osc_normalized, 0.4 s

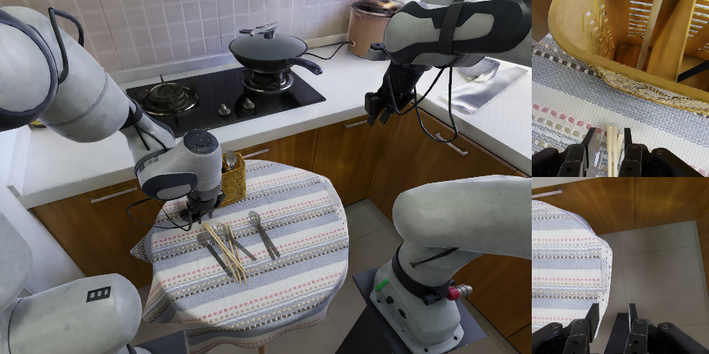R 349 -398 304, 15 8 -99, 1 -100 -8, 35. L 362 108 53, 21 8 -97, 37 -93 0, 32. Camera -197 92 791, 65 -21 -73, -30 -95 0

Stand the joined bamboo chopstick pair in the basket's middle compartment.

[0.000, 0.000, 0.000, 0.000, 0.000, 0.000, 0.21, -0.009, -0.001, -0.072, 0.000, 0.000, 0.015, 0.47]
